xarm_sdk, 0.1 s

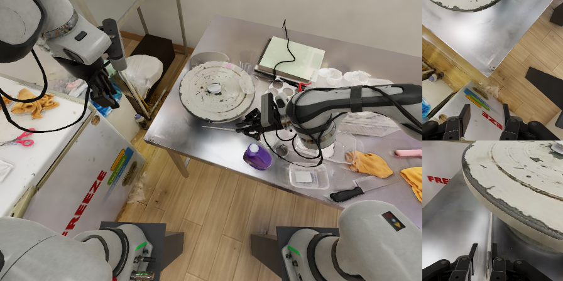R 439 -87 34, 9 79 -60, 100 -10 2, 23. L 386 294 290, 2 1 -100, -93 -35 -2, 47. Camera 74 9 701, 42 2 -91, 3 -100 -1
right.set_servo_cartesian([438.9, -87.0, 34.0, 177.7, -53.1, 86.3])
right.set_gripper_position(214)
left.set_servo_cartesian([386.0, 293.9, 290.1, -178.9, 0.0, -69.2])
left.set_gripper_position(443)

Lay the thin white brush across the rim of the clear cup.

right.set_servo_cartesian([446.8, -54.8, 20.5, 179.7, -54.9, 83.6])
right.set_gripper_position(219)
left.set_servo_cartesian([386.0, 293.9, 290.1, -179.0, 0.1, -69.1])
left.set_gripper_position(438)
